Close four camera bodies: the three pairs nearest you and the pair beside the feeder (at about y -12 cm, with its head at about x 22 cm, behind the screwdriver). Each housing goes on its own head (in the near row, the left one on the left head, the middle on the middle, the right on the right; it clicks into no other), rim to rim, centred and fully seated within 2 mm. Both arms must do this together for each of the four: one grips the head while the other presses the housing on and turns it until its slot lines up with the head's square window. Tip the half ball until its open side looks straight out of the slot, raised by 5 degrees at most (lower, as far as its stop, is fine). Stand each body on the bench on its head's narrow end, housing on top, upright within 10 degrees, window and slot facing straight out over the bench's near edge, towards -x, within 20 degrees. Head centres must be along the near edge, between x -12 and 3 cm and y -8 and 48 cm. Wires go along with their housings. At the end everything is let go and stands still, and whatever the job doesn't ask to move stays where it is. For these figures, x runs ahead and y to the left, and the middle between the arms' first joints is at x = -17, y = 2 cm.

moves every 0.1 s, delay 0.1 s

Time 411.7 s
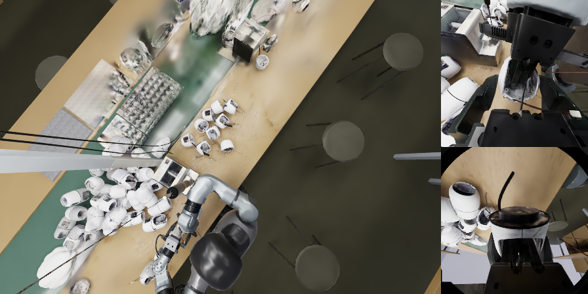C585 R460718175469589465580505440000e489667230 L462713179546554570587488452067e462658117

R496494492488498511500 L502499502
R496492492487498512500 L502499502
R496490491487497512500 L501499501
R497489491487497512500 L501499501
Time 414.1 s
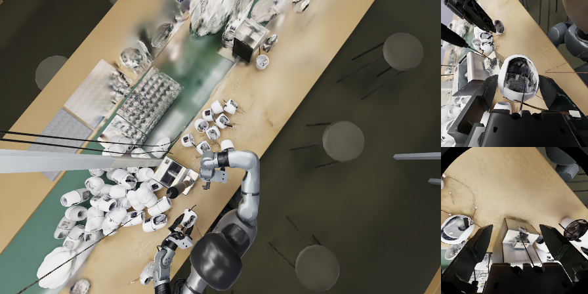C585 R488720236499598479469480407081e526661251 L466715185545561565538552424067e456664118

R537516568505550479500 L509498516512525529490
R542509568506552482500 L510498516510525529490
R543504562505549487500 L510497517509525529490
R542503556505546490500 L509497516508525529490
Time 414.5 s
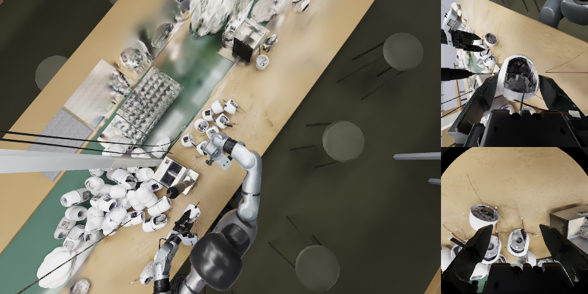C585 R501724261509598484418498443081e528662252 L470715190544568558495567426067e452668121

R534510540504534493500 L507498515507526529490
R525516527503524495500e502518503 L505498514507527528490
R514513512501511497500e501514502 L503498513506527527490
R503505506501505500500 L501498512506528527490
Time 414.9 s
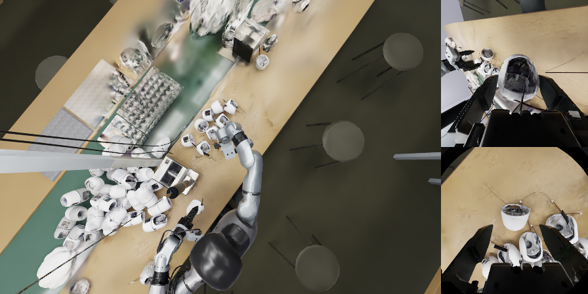C585 R511729272511598484404506473081e530665252 L474715195540577549451564440067e446673128

R498499502 L502497512504528526490
L503495512503529526490e484510540
L505493511500529525490e486506546
R502501500 L506491512499529524490
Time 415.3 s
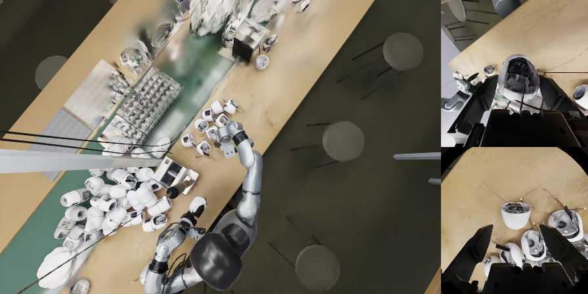C585 R510728272510598485404505474081e530666252 L477715198533587537418546467067e441676141

R502501500 L508489511497529523490
R502501499 L510491509494529522490
R502501499 L510491507492527519490
L509491507491525517490
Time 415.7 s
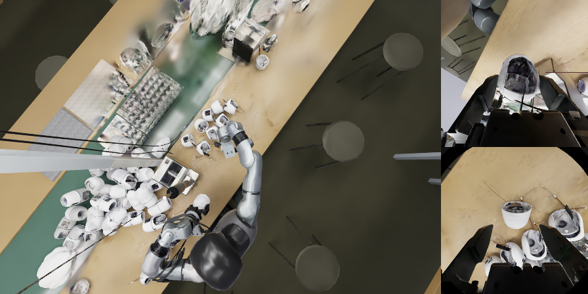C585 R510728273510598485404506474081e530667252 L481712202521595523402522499067e440674159

L503493504494514511490
L500496503497506506490e506483511
L497497502500500503490e502488501
L498496503501500503490
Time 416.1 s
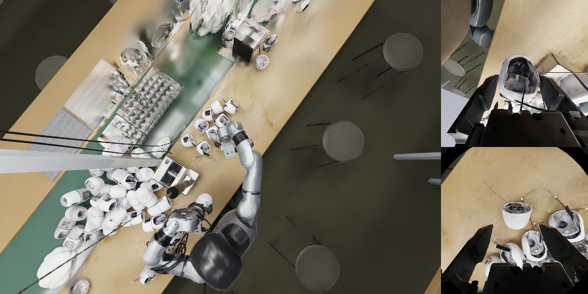C585 R510728272510598485404506474081e530667252 L483711202517598514402516510067e442669167

L498496503502500503490
L498495503502500503490
L498497503
L499498502
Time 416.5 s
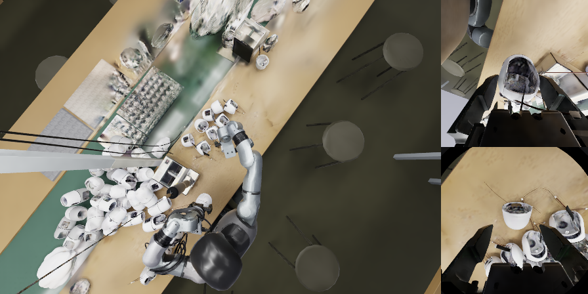C585 R510729273510598485404506474081e530667252 L482710202515598515402514511067e442668167

hold
hold
hold
hold
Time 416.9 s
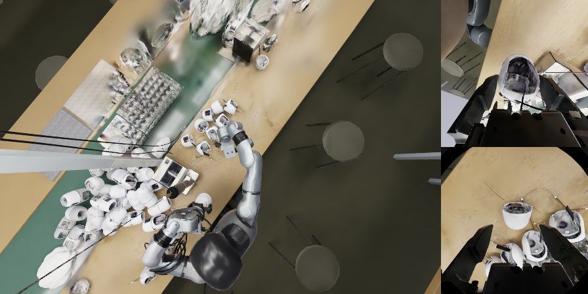C585 R510729272510598485404506474081e530667252 L482710203515598516401513510067e442667167

R500509498500501501500
R501519497501502502500
R501526496
R501526498
R499523499
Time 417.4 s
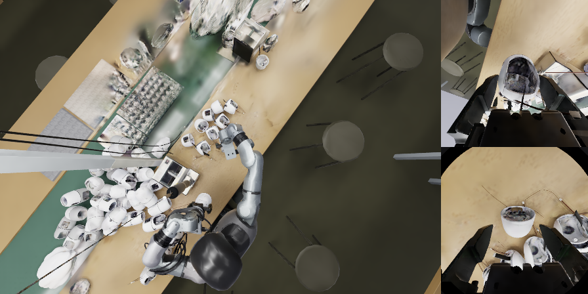C585 R512737270509598484403505476081e531669253 L482710203515598516401513510067e442667168

R499521499
R499517500
R499514500
R499508501501500501495
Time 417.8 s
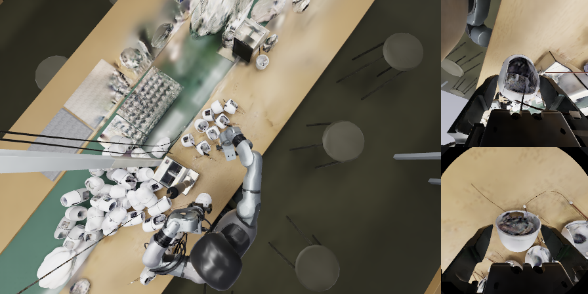C585 R512743269508598484403504475081e530672253 L482710203515598516401513510067e442667168

R499503502501500500495
R499500502501500500460
R499500502501500500460
R500499502501500500460
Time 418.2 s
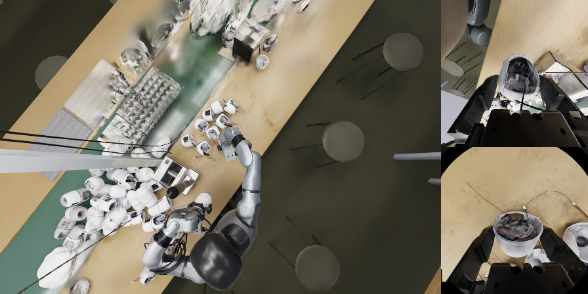C585 R511744269508598484403504475069e530672253 L482710203515598516401513510067e442667168

R500499502501500500460
R497486497500501501460
R494474492499502502490
R484469470490508507490
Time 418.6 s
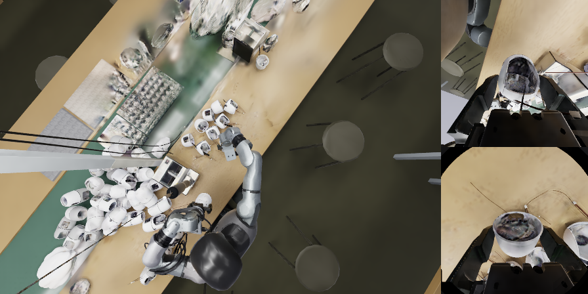C585 R511740270508599486403504476069e533670252 L482710203515598516401513510067e442667168

R478471452483513511490
R475488436472521515490
R471503428465525517490
R467506423460527515490e510517499
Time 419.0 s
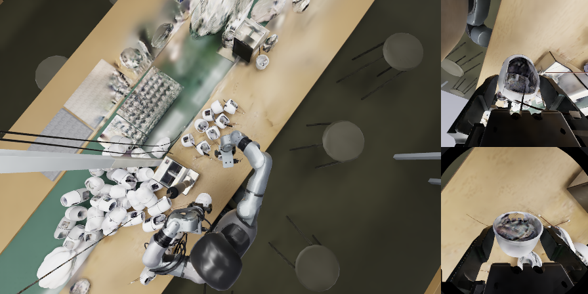C585 R505735250489591459401487499069e539667251 L482710203515598516401513510067e442667168

R465499426460528512490e508520500
R462491428458526509490
R460487430456524506490
R466489436457520501490
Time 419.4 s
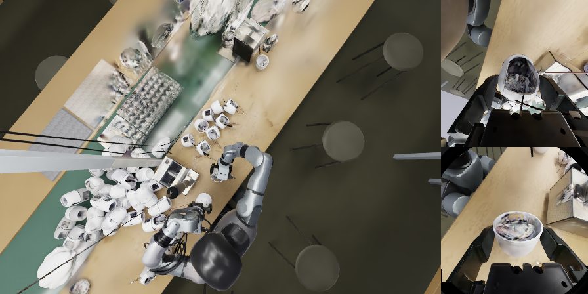C585 R493736222462555426409490540069e539676251 L482710203515598516401513510067e442667168

R472492442460516498490
R476489454472510499490
R481486465483506499490e497515497
R490489481492503499490e502505499
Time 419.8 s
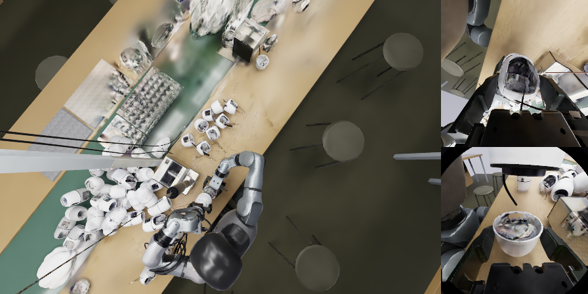C585 R486734207453533418414506551069e536684251 L482710203515598516401513510067e442667168

R493491489496501501490
R496494495
R498495495
R499496496
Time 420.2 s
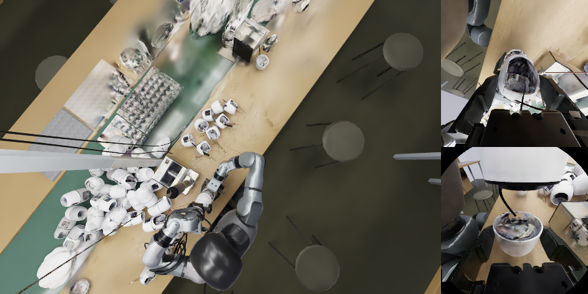C585 R485734206452532418415507552069e536685251 L482710203515598516401513510067e442667168

R499496496
R500497496
R500497497
R500498498
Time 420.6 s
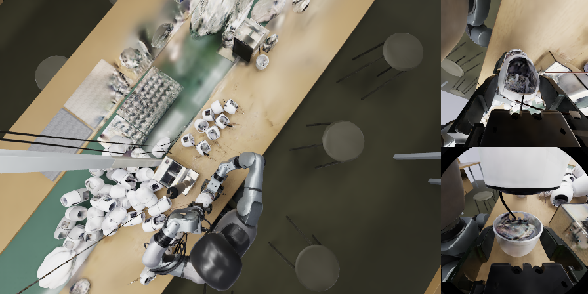C585 R485733205452531418415507552069e536685251 L482710203515598516401513510067e442667168

hold
hold
hold
L502507500500495498490
L504515501500490496490
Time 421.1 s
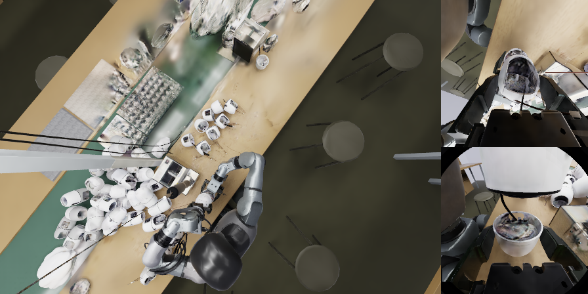C585 R485732205452530417415507552069e536685251 L482710203515598515401514509067e442668167

L504519502500490497490
L502517503501492498490
L502515503501496500490
L502514502e500504502
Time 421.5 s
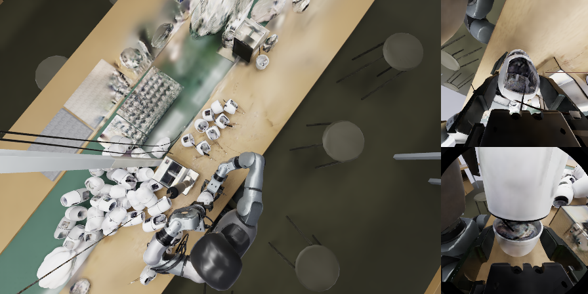C585 R485732205452530417415507552069e536685251 L484717204518597517402518499067e442672167

L502513502e501503503
L501513502500501501490
L501512502501503501490
L501512501501504501490
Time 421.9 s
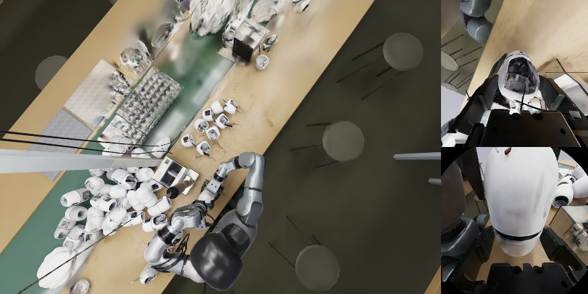C585 R485733205453531417415507552069e536685251 L485720204517597517401517501067e442674168

L501508501502510501490
R499497500 L500505500503515502490
R499497500 L499503500503518503490
R499498500 L499502500504519504490
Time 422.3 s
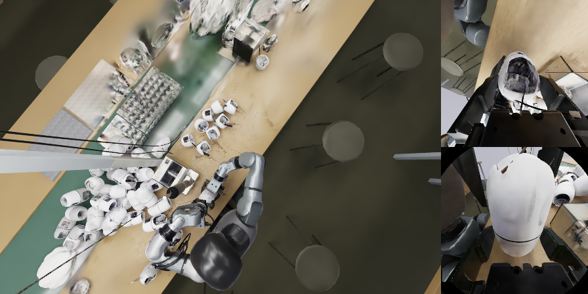C585 R485733205453531418415507552069e537685251 L485722204518597517402515515067e442675169

R499498500 L499500500503513503490
R499498500 L499499499501506501490
R499498500
hold
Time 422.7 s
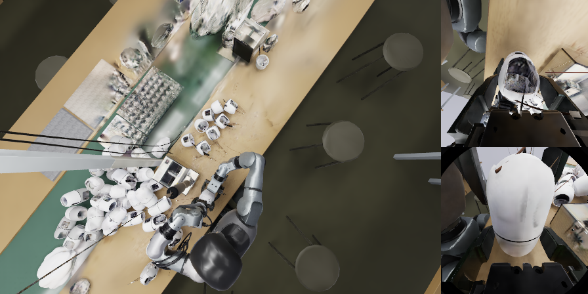C585 R485733205453531418415507552069e537685251 L485722204518597517404513526067e443675171

hold
hold
L500501500501504501490
L500501500502507501490
L499501500502507501490
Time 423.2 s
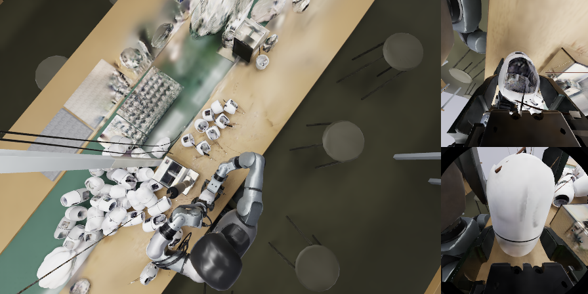C585 R485733205453531417415507552069e537685251 L485721204518597518405512529067e443675171

L499500500501505501490
hold
hold
hold
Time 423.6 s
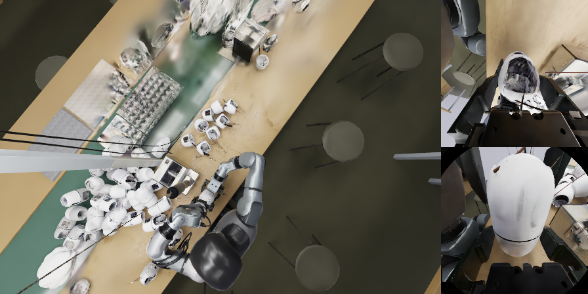C585 R485733205453531417415507552069e537685251 L484721204518597518406512533067e443675171

hold
R500501500500500499514
R500501500500500499514
R500501500500500500511
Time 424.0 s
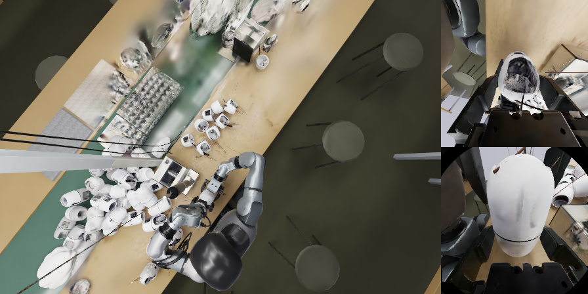C585 R484731205452529417415505552080e536685251 L484722204518597517407511535067e443675171

R503506500
R503506500
R503505500
R503504500
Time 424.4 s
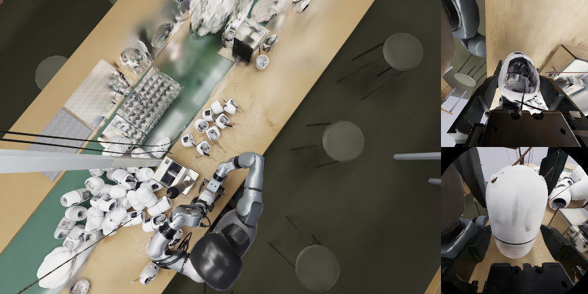C585 R484732205452529417415506552081e536685251 L484722204518597517407511534067e443675171

R502502501
R502501502
R506497511
R511494519
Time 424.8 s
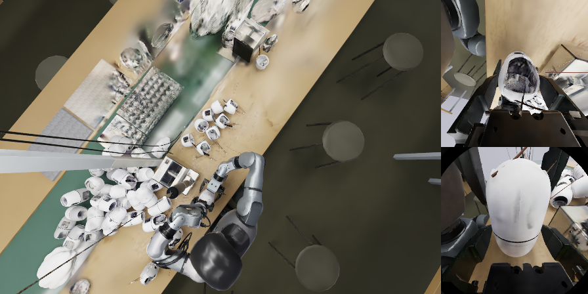C585 R486733206453531417414507551081e537684251 L484722204518597517407511534067e444674172

R516488528 L494494500494498505490
R517486532 L487489499488495510490
R516486530 L482487495485489512490
R512488526 L480490491484484511490
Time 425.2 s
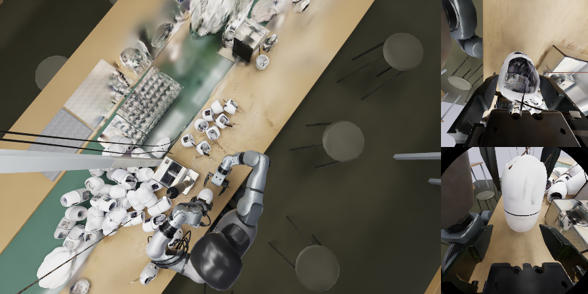C585 R492729217453531417414508551081e541680251 L480718204505600507404503527067e445667173

R507492515 L482494489489479507490
R502496508 L483497489493476505490
R500498503 L487501488497475502490
R500499503 L489501488499475501490
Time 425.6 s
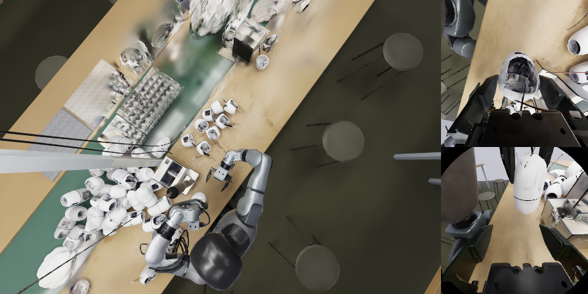C585 R494727219453530417414507551081e542679250 L474717201499600500400499502067e445661171

R500498502 L490500490500474500490
R500498502 L490498491500474500490
R500499502 L491496493500475500490
L492495494499475499490
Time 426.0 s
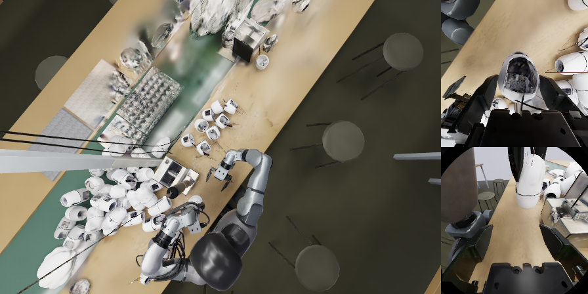C585 R494727220452530417415507552081e542679250 L471716198498600500404499471067e443660164

L493496493499475499490
L493496492499474499490
L492498490499474500490e501490483
L493500489499474500490e501491483
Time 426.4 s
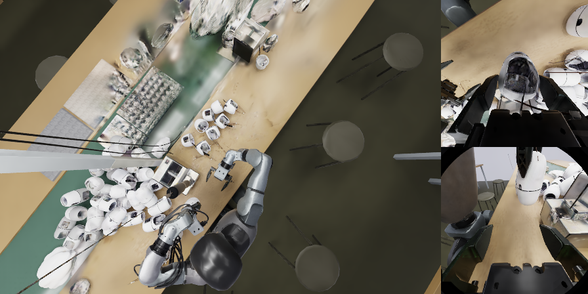C585 R494727220452530417415507552081e542679250 L468715196499600500418499443067e443658158

L493503486499474500490
L494506484499474499490
L493508483499475500490
L494511483499475500490
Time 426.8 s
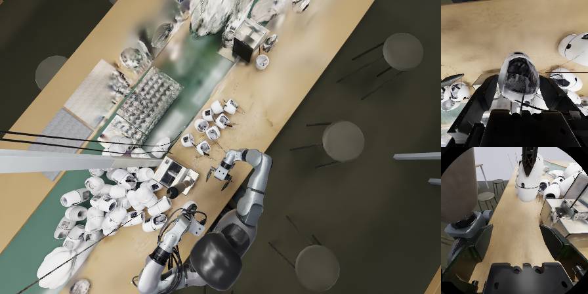C585 R494727220452530417415507552081e542679250 L465716191499600499439499421067e443657152

L494520484500477501490
L495529485500479501490
L496530490500487501490
L496527495500494501490
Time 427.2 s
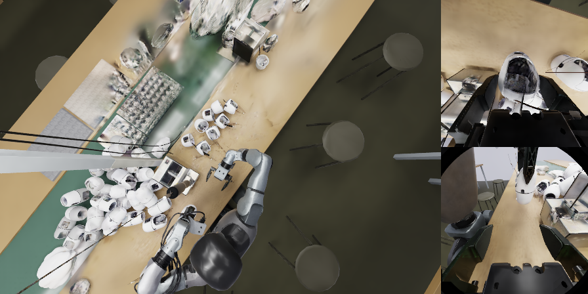C585 R494727220452530417415507552081e542679250 L464724186500600499461499408067e442659149

L497516499
L499508499
L499502500
hold
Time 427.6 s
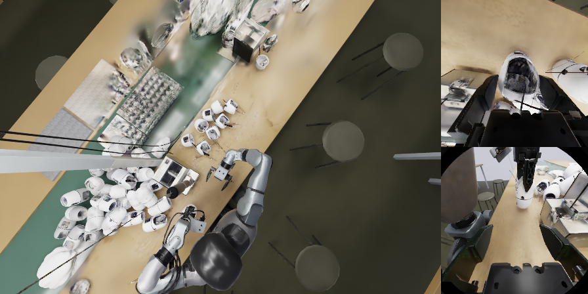C585 R494727220452530417415507552081e542679250 L464728186499600499462499407067e441662150

hold
L500501499
hold
hold
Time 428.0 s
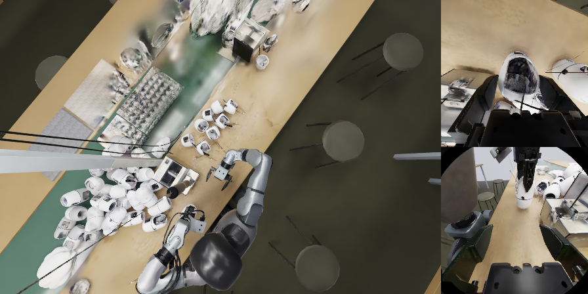C585 R494727220452530417415507552081e542679250 L464728186499600499462498408067e441662150

hold
L500504499
L500508499
L500506500500500501515
L499502501500500501515
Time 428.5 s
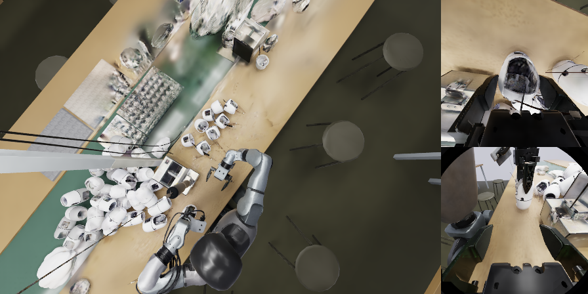C585 R494727220452530417415507552081e542679250 L464730185499600498462498408068e441662151

L499499501501500500513
L499498500
L499488500
L500478500
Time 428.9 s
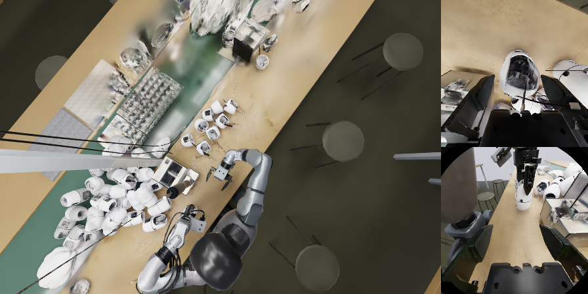C585 R494727220452530417415507552081e542679250 L463728186498600499462499407081e441661149

L501466500
L503461499
L504464499
L503470499
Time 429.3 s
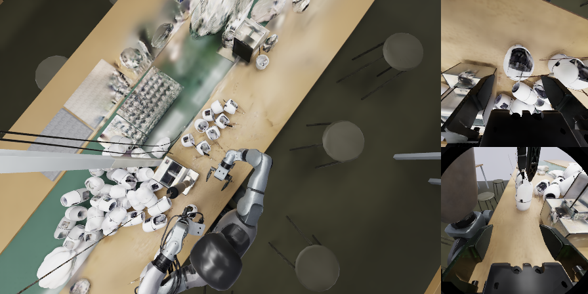C585 R494727220452530417415507552081e542679250 L463716186497600500462499408081e443657146

L502483500
L501492500
L501497501
L501498501
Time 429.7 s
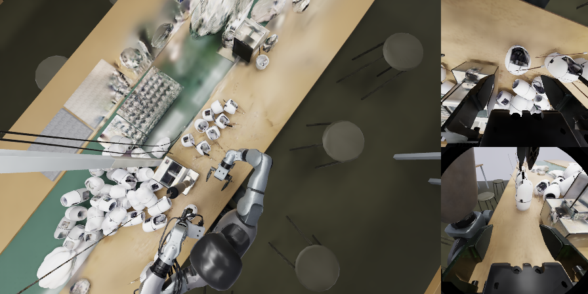C585 R494727220452530417415507552081e542679250 L463713185498600499461498408081e444655144

L500498501
hold
hold
hold
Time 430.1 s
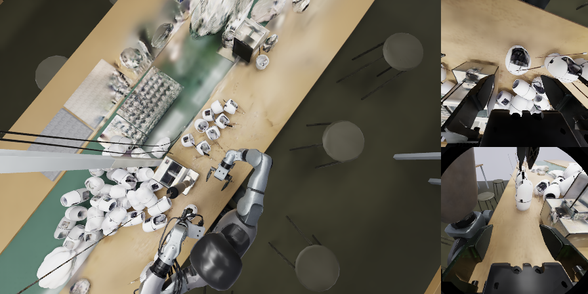C585 R494727220452530417415507552081e542679250 L463713186499600499462499408081e444655144

hold
hold
hold
hold
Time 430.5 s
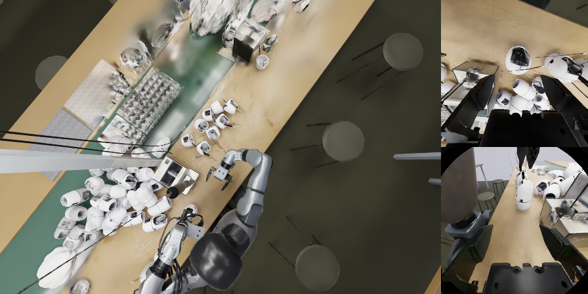C585 R494727220452530417415507552081e542679250 L463713186499600499462499408081e444655144

hold
hold
hold
hold
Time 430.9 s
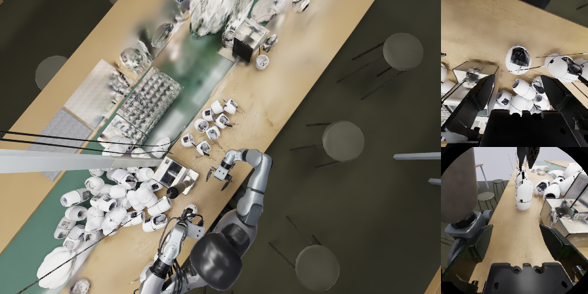C585 R494727220452530417415507552081e542679250 L463713186499600499462499408081e444655144

hold
hold
hold
hold
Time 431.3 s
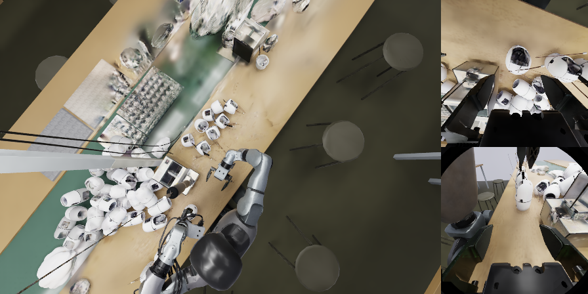C585 R494727220452530417415507552081e542679250 L463713186499600499462499408081e444655144

done
